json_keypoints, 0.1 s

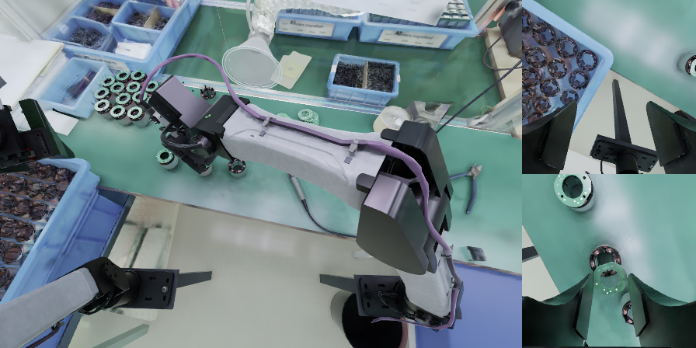R 300 165 80, 32 50 -81, 85 -53 1, 42. L 238 445 181, 46 17 -87, 34 -94 0, 84. Camera 52 1 556, 39 3 -92, 3 -100 -2
{"right": {"points": [261.4, 105.4, 176.9, 273.9, 181.7, 80.1, 326.3, 148.6, 80.6]}, "left": {"points": [183.1, 425.2, 286.1, 255.7, 396.1, 181.2, 220.5, 494.3, 181.5]}}

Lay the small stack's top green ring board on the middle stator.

{"right": {"points": [261.3, 106.9, 179.0, 279.1, 180.9, 82.8, 322.1, 153.7, 83.3]}, "left": {"points": [183.0, 425.2, 286.0, 255.7, 395.6, 181.1, 220.3, 494.4, 181.3]}}
